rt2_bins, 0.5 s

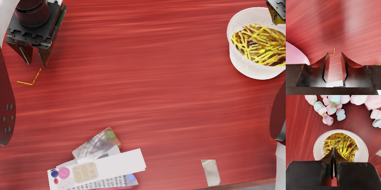R 559 -328 96, 40 -34 -85, -83 -53 -17, 0. L 493 147 43, 14 -4 -99, -28 -96 0, 29. Camera -1 2 690, 53 -7 -84, -3 -100 6

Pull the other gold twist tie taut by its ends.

0 127 128 121 129 131 128 215 127 129 116 128 133 129 167
